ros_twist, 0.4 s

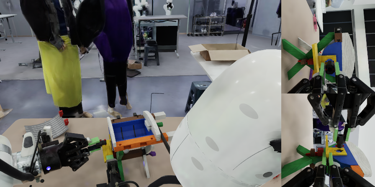R 402 89 98, 96 29 0, 0 0 100, 6. L 437 138 131, 49 -87 -1, 0 -1 100, 22. Camera -90 -28 567, 90 3 -44, 3 -100 -2

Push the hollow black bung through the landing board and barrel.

right_twist: {linear: {x: 0.000, y: 0.000, z: 0.000}, angular: {x: 0.00, y: 0.00, z: 0.00}}
right_gripper: {position: 0.000}
left_twist: {linear: {x: 0.005, y: -0.023, z: 0.002}, angular: {x: -0.01, y: 0.00, z: 0.03}}
left_gripper: {position: 0.000}
